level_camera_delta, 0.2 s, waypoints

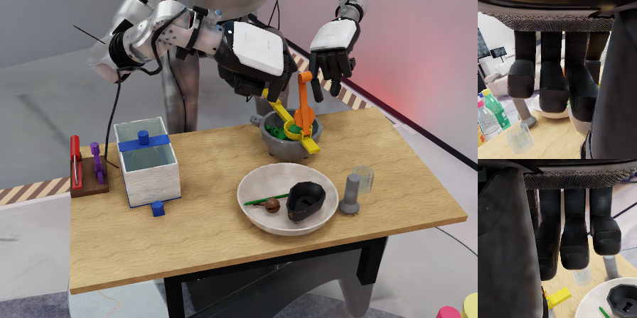R 45 486 829, 6 90 44, 100 -7 1, 43, tips 6 85 207, -10 178 199, -14 78 131, -32 79 122, -51 87 115. L 200 600 998, -18 97 -14, 63 22 74, 48, tips -54 -84 193, -71 -183 185, -50 -79 119, -66 -78 108, -83 -83 96. Camera 874, 0 62 79, 100 0 0

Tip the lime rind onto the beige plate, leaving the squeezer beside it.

R470496477495513496511t500501500i500499500m500500500 L483500497501507500506t500499500i500501500m500500500r500500500
